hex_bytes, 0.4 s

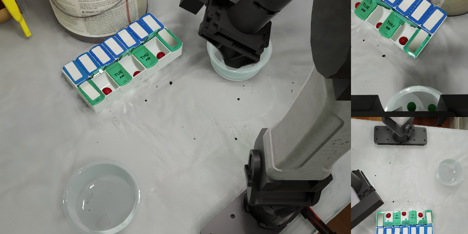R 98 533 375, -42 90 7, 21 2 98, 27. Camera 558, 0 89 45, 100 0 0

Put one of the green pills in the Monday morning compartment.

7F37F6815800800800A20
